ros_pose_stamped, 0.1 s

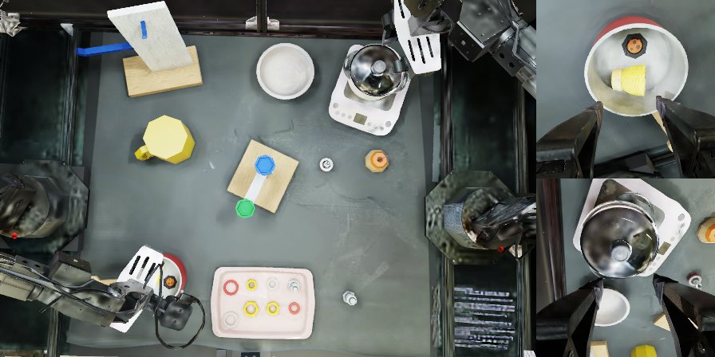R 298 -248 182, -1 -1 -100, -98 -21 1, 48. L -134 221 72, 1 3 -100, -92 40 0, 53. Camera 3 -17 860, 9 -1 -100, 3 -100 1
right_pose: {position: {x: 0.2983, y: -0.2475, z: 0.1816}, orientation: {x: 0.777, y: -0.630, z: 0.000, w: 0.008}}
right_gripper: {position: 0.0475}
left_pose: {position: {x: -0.1340, y: 0.2205, z: 0.0720}, orientation: {x: -0.547, y: 0.837, z: 0.010, w: 0.015}}
left_gripper: {position: 0.0530}

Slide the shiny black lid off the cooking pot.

right_pose: {position: {x: 0.3024, y: -0.2476, z: 0.1708}, orientation: {x: 0.768, y: -0.640, z: 0.003, w: -0.002}}
right_gripper: {position: 0.0463}
left_pose: {position: {x: -0.1366, y: 0.2186, z: 0.0770}, orientation: {x: -0.545, y: 0.838, z: 0.007, w: 0.009}}
left_gripper: {position: 0.0522}
